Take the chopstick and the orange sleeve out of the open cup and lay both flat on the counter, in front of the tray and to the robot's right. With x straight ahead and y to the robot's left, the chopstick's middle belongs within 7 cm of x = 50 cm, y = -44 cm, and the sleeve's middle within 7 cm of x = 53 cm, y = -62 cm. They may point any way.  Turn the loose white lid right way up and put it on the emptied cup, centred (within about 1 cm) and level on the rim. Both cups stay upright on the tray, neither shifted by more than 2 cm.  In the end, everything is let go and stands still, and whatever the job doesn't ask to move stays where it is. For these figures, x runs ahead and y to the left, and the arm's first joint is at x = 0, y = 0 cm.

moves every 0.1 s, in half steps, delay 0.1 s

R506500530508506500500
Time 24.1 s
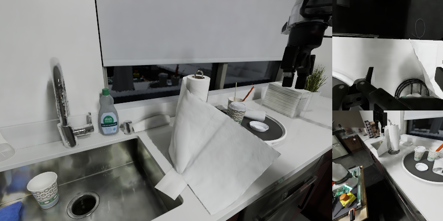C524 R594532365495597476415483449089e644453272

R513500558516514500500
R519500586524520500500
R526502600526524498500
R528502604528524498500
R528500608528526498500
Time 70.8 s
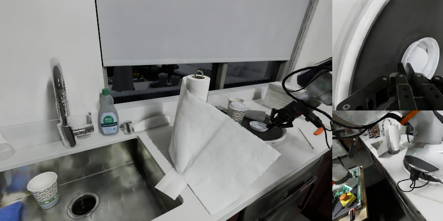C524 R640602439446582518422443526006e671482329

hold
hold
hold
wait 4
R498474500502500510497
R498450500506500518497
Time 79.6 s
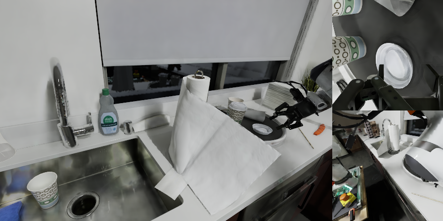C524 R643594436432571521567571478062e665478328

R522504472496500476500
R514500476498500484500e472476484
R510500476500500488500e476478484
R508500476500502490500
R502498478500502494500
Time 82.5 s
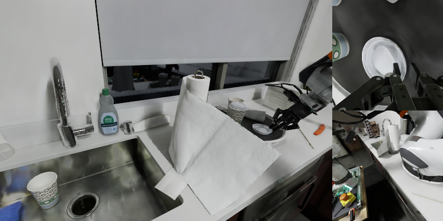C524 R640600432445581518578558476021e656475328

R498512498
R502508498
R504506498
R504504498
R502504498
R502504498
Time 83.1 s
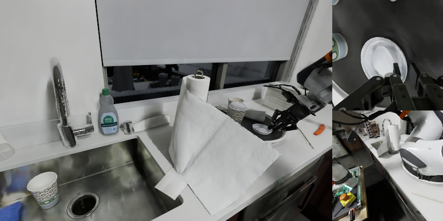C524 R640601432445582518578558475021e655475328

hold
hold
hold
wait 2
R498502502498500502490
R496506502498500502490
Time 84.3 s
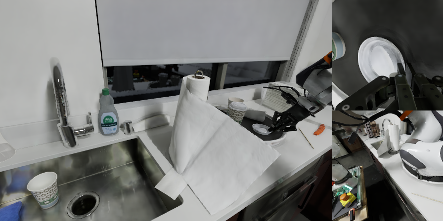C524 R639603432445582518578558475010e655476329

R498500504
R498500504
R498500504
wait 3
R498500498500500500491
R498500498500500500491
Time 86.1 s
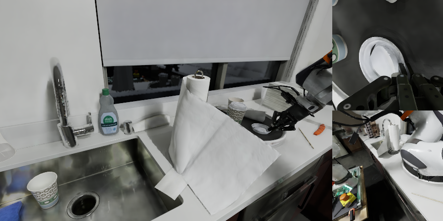C524 R639602433444581518576559474005e656476329

R496418504517498542495e528488480
R494418510521498548495e534496485
R492426516523498550495
R490434518523498550495
R488444522523498550496
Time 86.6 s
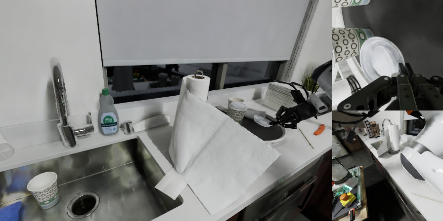C524 R636592432424561523557579479005e661476327

R486450526523498552496
R486454530523500552496
R488454530523500552496
R490454530523500552496
R496464528519500538496
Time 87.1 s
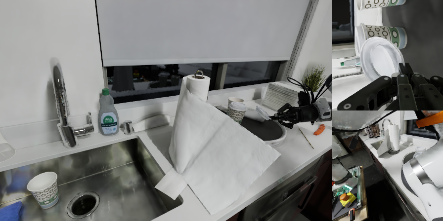C524 R633584433409531529528595488005e669481329

R502474524512500522496
R506480522510500510496
R504480520508498504496
R504480516508498502496
R506482514506498502496
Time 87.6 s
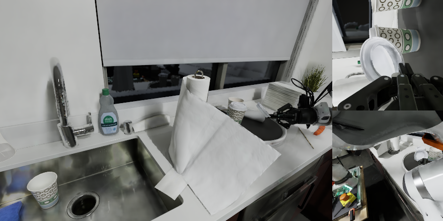C524 R632582435406518530517598492005e673486331

R506488510
R506496506
R504500502
R502504498
R500504496
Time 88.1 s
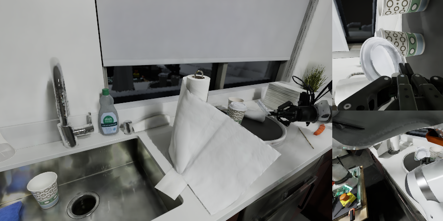C524 R633580437406517530516599495005e674486331

R498502496
hold
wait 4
R500500498542492485496
R500500498584484471496
R500500498615480462496
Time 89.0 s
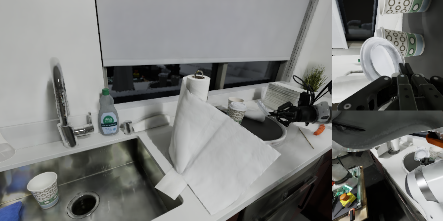C524 R632580436406516530519598506005e674487331

R502500500629478458496
R502502500635478456496
R502506500639476454496
R500508500639476454496
R500510500639478452496
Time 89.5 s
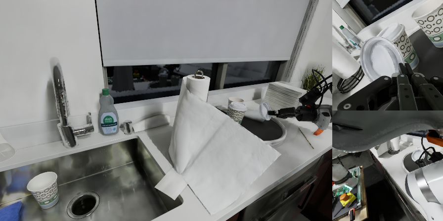C524 R633578436406516529533552579004e676486331

R498512502639478454496
R498514502639478452496
R498514500639478452496e498500500
R500514500639478452496e498500502
R500514500639478452496
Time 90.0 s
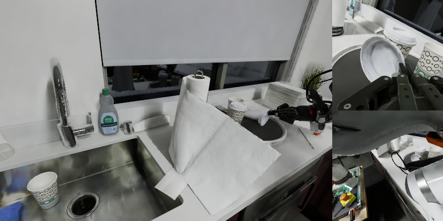C524 R633578436406516529520459589004e677487330

R500514500639478452496
R500514500639478452496
R500514500639478452496
R500518500597486466496
R500524500554492479496
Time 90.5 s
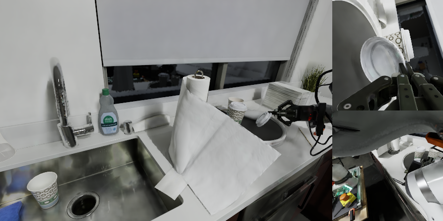C524 R633579436406516529490403522004e678487330

R498530500524498490496
R498534502510500494496
R498530504504502496496
R500524506
R500518506
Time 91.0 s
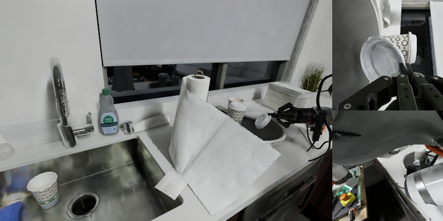C524 R632582435406516529485401505004e679488330

R500512508
R502510508
R502510508
R500510506
R500508504
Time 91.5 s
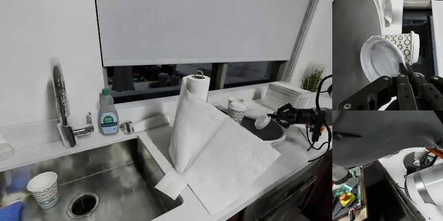C524 R633583436406517530484401505004e679489331

R500504502
hold
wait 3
R500506500
R500512498
R500510498500500500514
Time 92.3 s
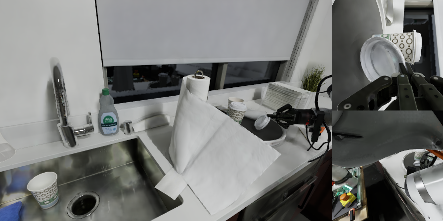C524 R633584436406517530484402505004e679489331

R500508500500500500512
R500504500500500500510
hold
hold
hold
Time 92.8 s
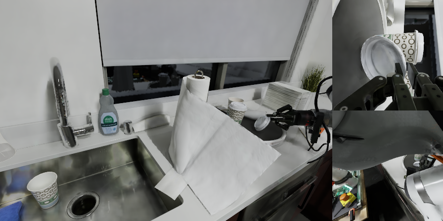C524 R633585436406517530484401505016e679490331

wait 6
R514508496498500492500
R528514492494500484500
R536520487492500474511
R540520483487500466511
R534514483483500460520
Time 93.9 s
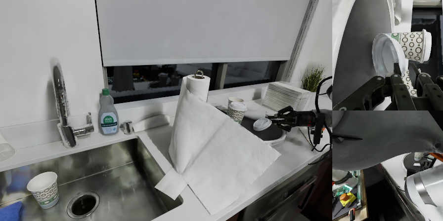C524 R636588436408524530476403506023e679489331

R526510484481500456513
R514508482479500452523
R506510480479500452513
R504510476479502452520
R506512474479502452511
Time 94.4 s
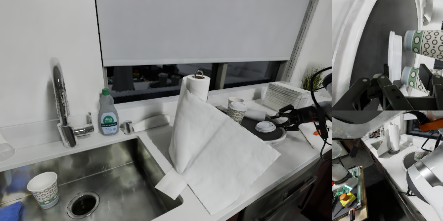C524 R641593436418550527452413513051e673484330

R512510472481504456510
R516508472483504460500
R516504472486504470500
R518502472488504474500
R522500472488504476500
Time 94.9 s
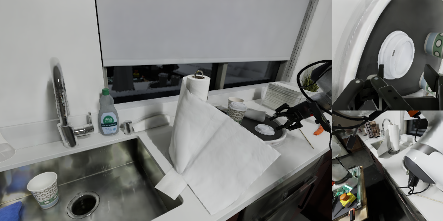C524 R643595436432570522432429519062e664478328

R524500472488504476500
R516496474490504482500
R508494476492504488500
R502494478494504494500
R502494478494504496500
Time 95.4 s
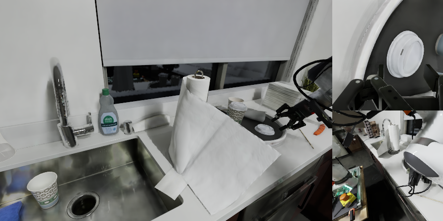C524 R646596434440577519426437521062e662476327

R502496478494504496500
R502496480494504496500
R500494482
R498494488
R498496494
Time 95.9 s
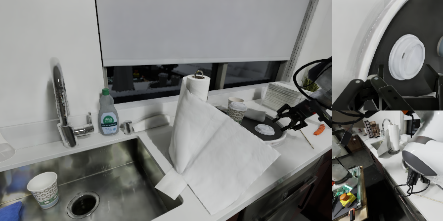C524 R646596432441579518425438524062e661475327

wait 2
R502504502
R502504502
R500502504
R500502504
R500502504
R500502504
R500502504
R500502504
R494500506502498492500
R490496508504498484500
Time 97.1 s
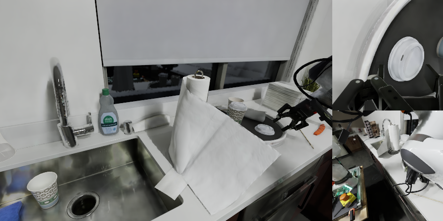C524 R646595431442580518424439525062e659474326

R482492510506496472509
R476486508505496464509
R472480502505496456512
R472478496505496454505
R474480492507498454508
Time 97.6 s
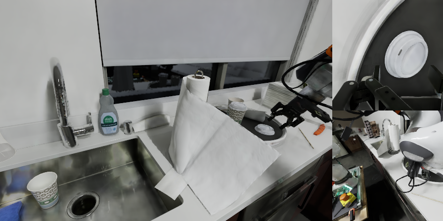C524 R643596435459589519413455520075e654473325

R478486492507498454500
R482496490505498456507
R486504490505498460500
R490506490503500466500
R494508490504500472500
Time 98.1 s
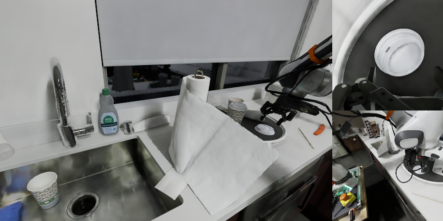C524 R637595437485596523403482515085e643470323

R496506492504500476500
R498508494504500478500
R498508494504500478500
R498508494502500484500
R500508494500502490500
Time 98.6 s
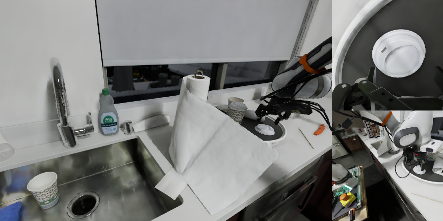C524 R635596437500597525401497513085e638470323

R506506494
R510506496
R512506496
R510508496
R506506496
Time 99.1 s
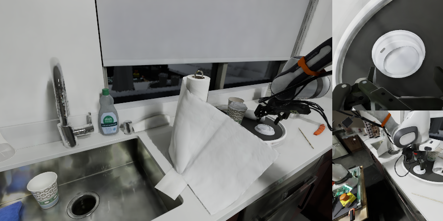C524 R635596437503597526401500513085e636470323

R502506496
hold
hold
hold
hold
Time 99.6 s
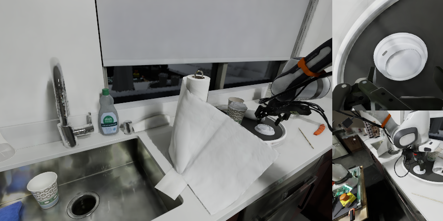C524 R636597437504597525401500514085e636470323

hold
R500510500
R500520500
R500526500
R500526500
R500524500
R500522502
R498520502
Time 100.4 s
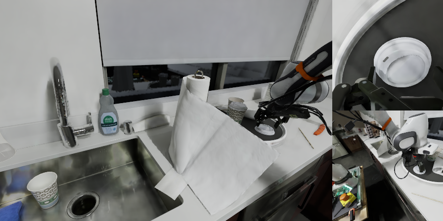C524 R636601436504597525401501514085e635472325

R498520502
R498514502
R498510502
R498504502
R498500502
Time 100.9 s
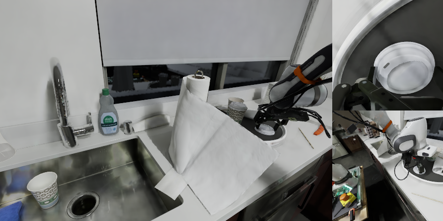C524 R636604436504597525401501514085e635473327

R498500502
R496500502
R496500502
hold
hold
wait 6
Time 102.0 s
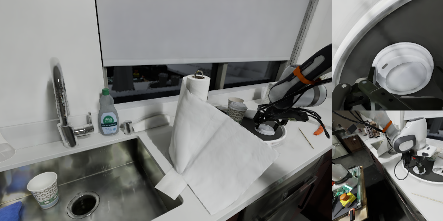C524 R635604436504597525401501514085e635473327

hold
R502500502500500500460
R502500502500498500460
R502500502500498500460
R500502498500498500460
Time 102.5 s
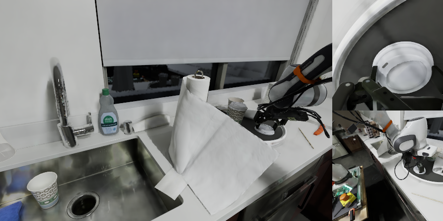C524 R636604437504597526401500514079e635473327

R500502498500498500460
R500502498500498500460
hold
hold
hold
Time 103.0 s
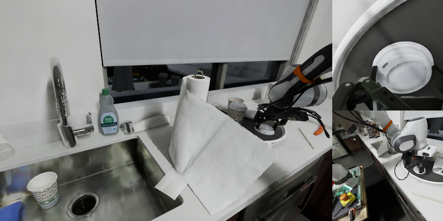C524 R636604437504597526401500514079e635473327

hold
R496476506
R490452512
R482412524
R476378528
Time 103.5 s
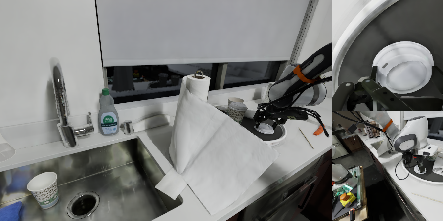C524 R635602438503596527401500513079e635473326

R472354528
R468342527
R463350535
R457362545496504496490
R453398555496504496490
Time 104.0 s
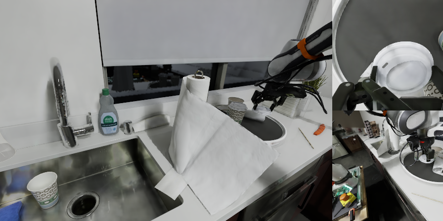C524 R629578446501596527401498512079e635469321

R451432565496504496490
R453460569496506494490
R453484579496506494490
R451496585496506492490
R453500585496506492490
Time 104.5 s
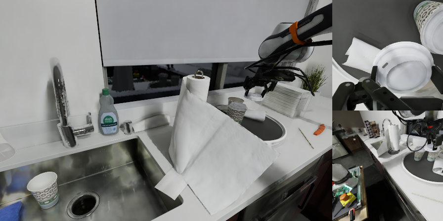C524 R619566457500596527401497511079e633472325

R467500567496506492490
R473498558498506492490
R479494550498506492490
R481490544498506492490
R483490538498506492490
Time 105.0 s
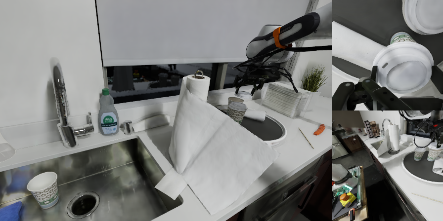C524 R612567468500596526401497511079e630481334

R485490532498506492490
R486492526498506492490
R488492522498506492490
R490492520498506492490
R490490518498506492490
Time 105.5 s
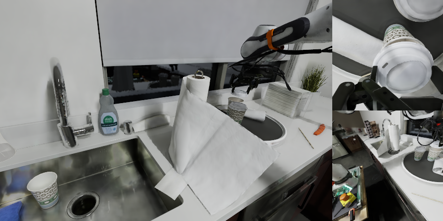C524 R609567473500597526401497511079e628487339

R490490516498506492490
R494490510498506494490
R496492506498506494490
R500492502498506494490
R500490498498506494490
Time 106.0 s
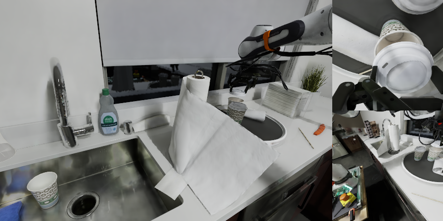C524 R607567476500596526401497511079e628491341

R500490496498506494490
R502490496498506494490
R502492496498504492490
R502494498500502494490
hold
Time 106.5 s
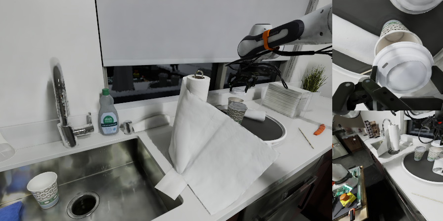C524 R607566476502597525401499513079e627491341

hold
R506502500
R504502500
hold
hold
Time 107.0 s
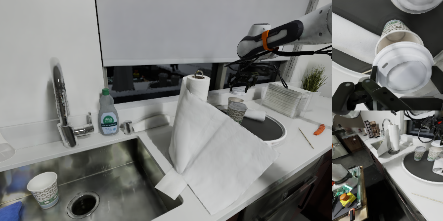C524 R607566476504597525401500514079e627492341

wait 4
R500516498
R500530498
R500538498
R500540500
R500536500
R500530500
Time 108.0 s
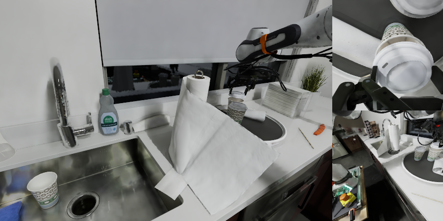C524 R607571476504597525401501514079e626493342

R500522500
R500518500
R498518500
R498520500
R498520500
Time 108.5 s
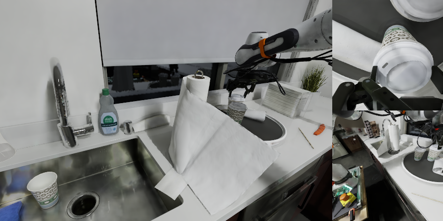C524 R608575476504597525401501514079e626493342

R500516500
R500510500
R500504500
hold
hold
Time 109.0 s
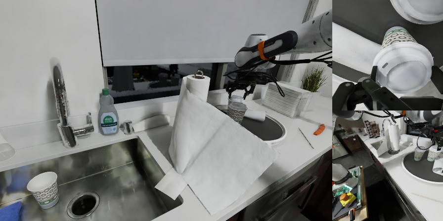C524 R608577476504597525401501513079e626494343

hold
hold
R500498496
R500496496
R500496494
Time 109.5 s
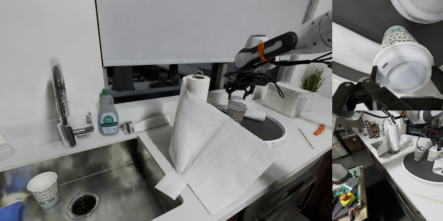C524 R608577476504597526401500513079e626494343

R500496494
R500496496
R498498498
R498498498
hold
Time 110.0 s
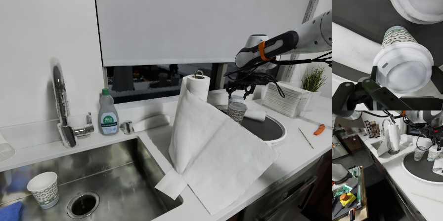C524 R608577476504597526401500514079e626493342

hold
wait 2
R500500500498500500514
R500500500498500500510
R500498500498500500510
hold
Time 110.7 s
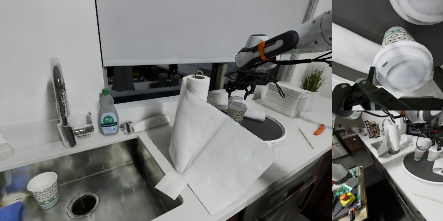C524 R608577475504597526401500514087e626493342

R500478500
R500458500
R502434490
R504418478
R507410462
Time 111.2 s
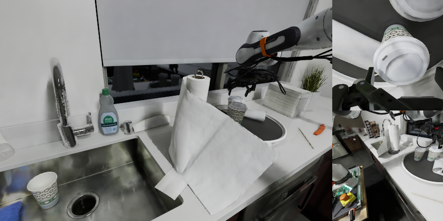C524 R607571475504597526401500514089e627491341

R509408446
R509438450
R509466460
R508492474
R506508484
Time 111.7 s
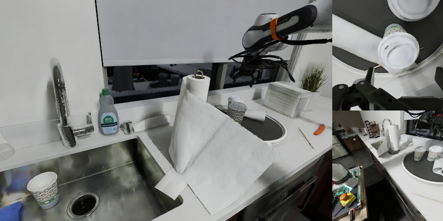C524 R608557470503596526401499514089e628483335

R506512490
R504508494
R504502498
hold
R502496500
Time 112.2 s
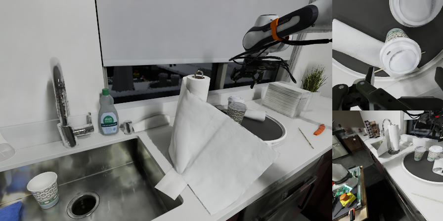C524 R609558468503597524401500514089e628482334

hold
hold
hold
hold
hold
